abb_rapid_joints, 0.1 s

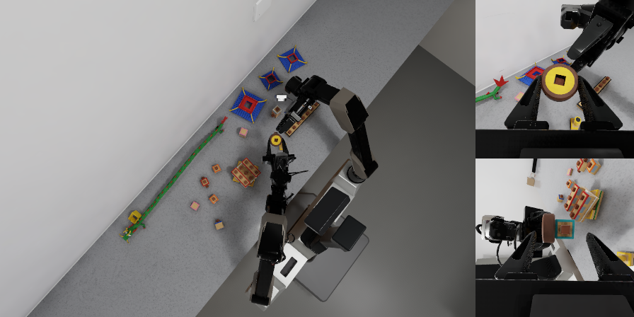R joints -4 120 -100 67 72 -23, 372 -199 212, 1 96 -30, 28 -29 -92, 75. L joints -60 126 -75 -50 13 2, 352 -148 219, 71 -70 -9, -70 -71 0, 51. Camera 294 142 1303, 11 -12 -99, -75 -67 0
T_ROB_R: MoveAbsJ [-4.5,120.4,-100.5,67.2,71.6,-22.6], vmax, fine, tool0;
T_ROB_R: g_MoveTo 74.8;
T_ROB_L: MoveAbsJ [-60.4,126.1,-75.1,-50.3,12.9,1.5], vmax, fine, tool0;
T_ROB_L: g_MoveTo 51.3;

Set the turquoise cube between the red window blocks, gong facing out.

T_ROB_R: MoveAbsJ [-1.1,117.0,-92.6,53.2,71.2,-13.4], vmax, fine, tool0;
T_ROB_R: g_MoveTo 75.4;
T_ROB_L: MoveAbsJ [-60.6,126.0,-75.5,-50.2,13.2,1.7], vmax, fine, tool0;
T_ROB_L: g_MoveTo 10.4;
